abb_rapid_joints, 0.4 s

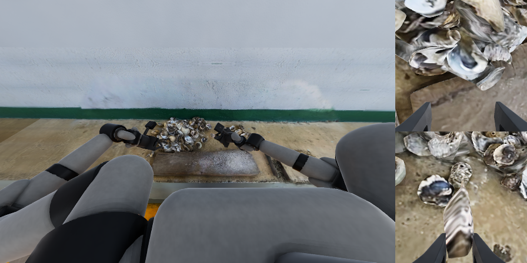R joints -16 48 -43 -112 11 20 -14, 528 -59 87, 56 59 -58, 82 -48 30, 18. L joints 17 73 18 -130 74 59 -8, 445 283 112, 39 -37 -84, -37 -90 22, 43. Torso joints 347. Base. Camera 66 60 612, 70 0 -72, 0 -100 0
T_ROB_R: MoveAbsJ [-15.7,48.3,-42.6,-112.5,11.2,20.0,-14.1], vmax, fine, tool0;
T_ROB_R: g_MoveTo 18.2;
T_ROB_L: MoveAbsJ [16.7,73.1,18.3,-129.9,73.7,58.9,-7.8], vmax, fine, tool0;
T_ROB_L: g_MoveTo 43.4;
Set_torso [347.1];
Set_base [0.0,0.0,0.0];

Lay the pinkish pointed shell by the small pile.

T_ROB_R: MoveAbsJ [-14.2,45.9,-38.5,-112.4,20.8,28.4,-8.9], vmax, fine, tool0;
T_ROB_R: g_MoveTo 0.0;
T_ROB_L: MoveAbsJ [27.3,67.7,26.1,-131.9,74.1,57.6,5.8], vmax, fine, tool0;
T_ROB_L: g_MoveTo 43.9;
